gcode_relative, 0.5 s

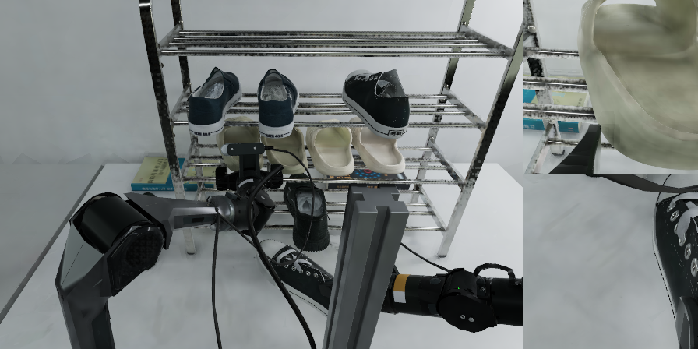R 172 -44 160, 48 72 -50, 76 -62 -16, 3. L 451 106 231, 97 10 -22, 10 -100 -1, 93. Camera -242 69 678, 83 0 -56, 1 -100 0

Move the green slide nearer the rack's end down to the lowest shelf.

T1 G91 G1 X-8.1 Y-86.4 Z95.3 A0.0 B0.6 C-12.1 S0.0
T2 G91 G1 X6.4 Y0.9 Z-0.7 A0.0 B0.0 C0.0 S93.6
